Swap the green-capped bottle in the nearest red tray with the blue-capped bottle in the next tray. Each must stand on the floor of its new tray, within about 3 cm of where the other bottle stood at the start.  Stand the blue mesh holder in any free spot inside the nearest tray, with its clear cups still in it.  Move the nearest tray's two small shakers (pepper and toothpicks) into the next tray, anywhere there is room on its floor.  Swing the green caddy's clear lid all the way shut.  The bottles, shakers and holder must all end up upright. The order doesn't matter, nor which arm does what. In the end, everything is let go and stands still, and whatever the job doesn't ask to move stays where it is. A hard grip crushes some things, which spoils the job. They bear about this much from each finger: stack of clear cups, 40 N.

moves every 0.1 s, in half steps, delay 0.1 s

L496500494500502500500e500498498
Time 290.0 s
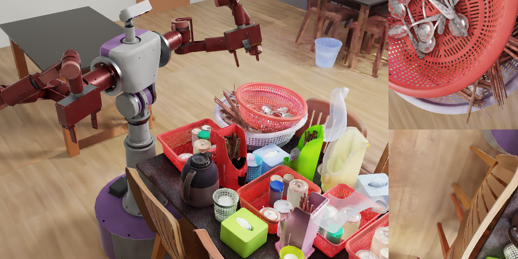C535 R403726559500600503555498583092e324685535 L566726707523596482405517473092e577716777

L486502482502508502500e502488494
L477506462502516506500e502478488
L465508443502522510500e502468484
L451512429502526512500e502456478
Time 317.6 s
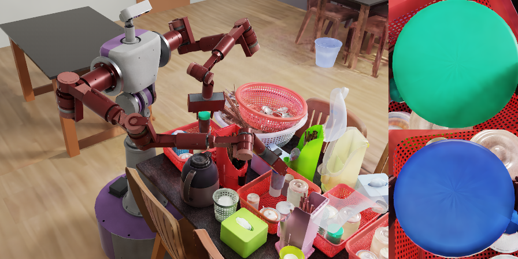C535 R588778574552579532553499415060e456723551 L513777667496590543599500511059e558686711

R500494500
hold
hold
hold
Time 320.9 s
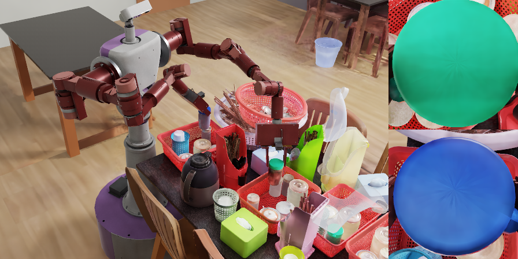C535 R514766663549579536559500419060e451694547 L583774573500590456400499498059e543700688

R492532532
R498514514
R500504504e502492504
Re498490502
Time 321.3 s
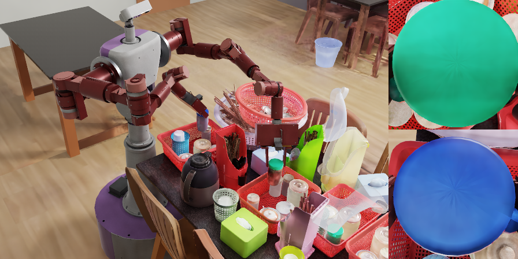C535 R512772669549579536560500420060e456697553 L583774573500590456400499498059e543700688

hold
hold
hold
R502512500 L506512500500494500500
R504522502 L512522498500488500500
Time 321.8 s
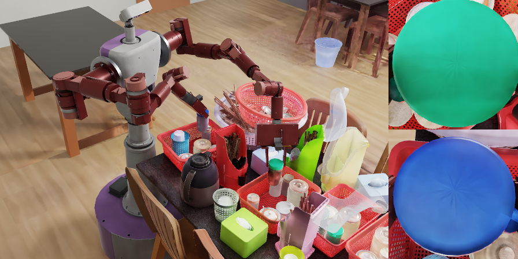C535 R512772669549579536560499420060e456696553 L583774573500590456400499498059e543700688

R502544502 L512540496500488500500
R502566500 L508554496500490500500
R500572502 L504566500
R500574502 L500576502
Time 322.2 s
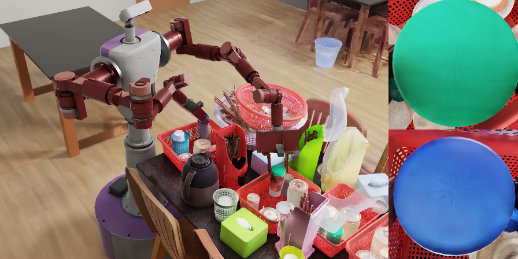C535 R513783669549579536560499420060e458702554 L586783573504590456401499489059e542705687

R498566500 L498572502
R498558500 L498566500
R502548504 L500554502
R504538508 L500544504
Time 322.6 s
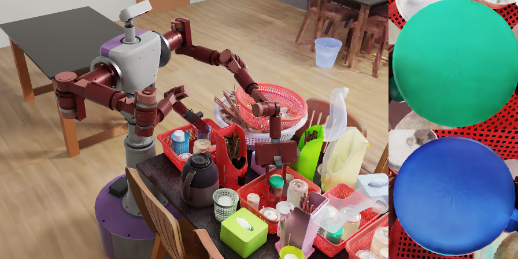C535 R513796669549579536560499420060e459711555 L586798573504590456401499488059e542713686

R502528506 L500532504
R500518502 L500522504
R500510500500498500515 L500512502502500500515
R500504500500498500515 L500504500502500500515
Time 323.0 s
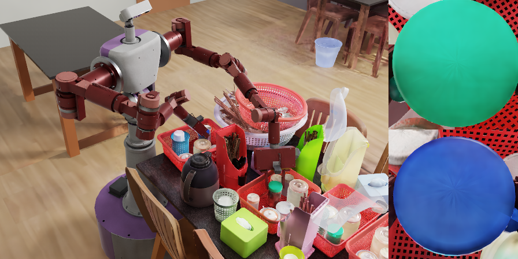C535 R513801670549579536560499420060e460715556 L585803573504590456401499489059e541716686

R500502500500500500505 L500502500500500500506
Le508498506
hold
hold
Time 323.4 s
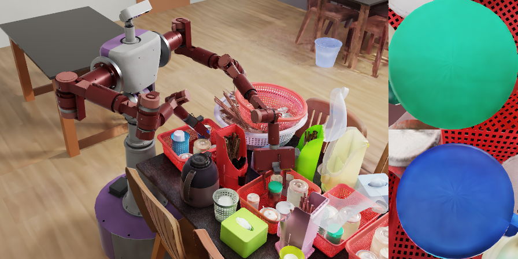C535 R514801671549579537560500420074e460715556 L585804573504590457401500489073e541718686

hold
hold
R494488496 L500492504
R486478490 L500484508
R476462482 L498458520
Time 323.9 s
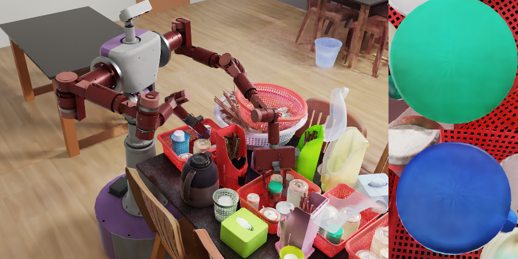C535 R513800670549579537560499420074e459714555 L585803574504590457401499489073e543715687

R468448476 L500434530
R480450488496490502500 L511402548498500498500
R492460502494482504500 L515388562496500496500
R502472510496480504494 L529386570486494492500
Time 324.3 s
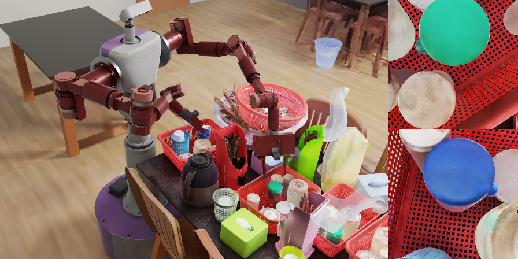C535 R507792667547580537563499422074e457707551 L584791580504590457401499489073e550699696

R506482512496478504494 L539392575476490490500
R510488514496476504495 L553398581464488485507
R512492516496476504500 L557402581456484481507
R514498520496474506500 L565408581452484481506
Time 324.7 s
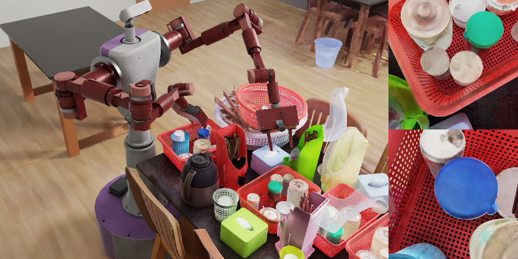C535 R508788669538583541576498435067e456702552 L592769595514580442402504482078e558672720

R516500522496470506500 L579402575450484479500
R516504522498478504500 L579418575450486483505
R516506520500488504500 L585420571448486483500
R510504510 L589428561448488485505
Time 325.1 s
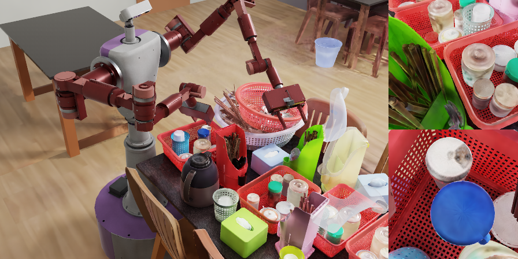C535 R512788674527585545588498452066e459705555 L609748614533547418406508467087e552652735

R502500504 L597432557448490487500
R500500500 L601434546452492489500
L607438542456494491500
L594446529472498494500
